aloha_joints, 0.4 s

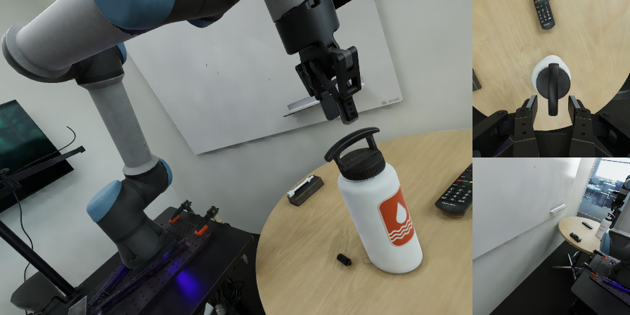R joints -257 -67 82 -105 -90 -40, 596 281 331, -1 0 -100, 81 -59 -1, 40. Camera 771 -50 455, -79 54 -31, 61 63 -48
[-4.477, -1.162, 1.426, -1.826, -1.570, -0.705, 0.47]

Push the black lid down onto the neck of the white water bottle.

[-4.476, -1.170, 1.421, -1.823, -1.570, -0.705, 0.47]
